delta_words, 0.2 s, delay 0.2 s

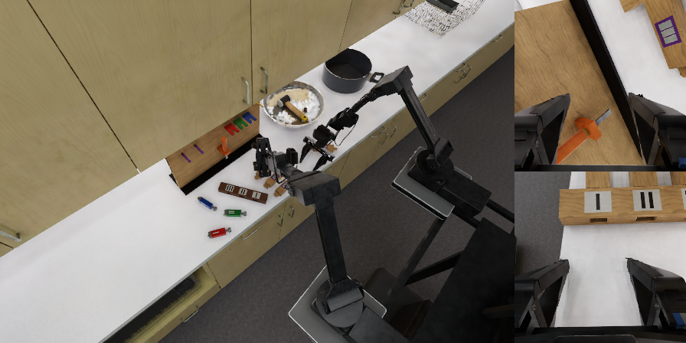R 222 1110 705, -51 71 -49, -70 0 71, 65. L -10 1009 694, -29 70 65, 8 70 -71, 64. Camera 1132, 0 86 52, 100 0 0

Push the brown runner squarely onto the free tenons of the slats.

R right 0 tipaway 0 open 1 L left 38 down 8 near 42 tipnear 14 ccw 1 tipleft 10 open 1
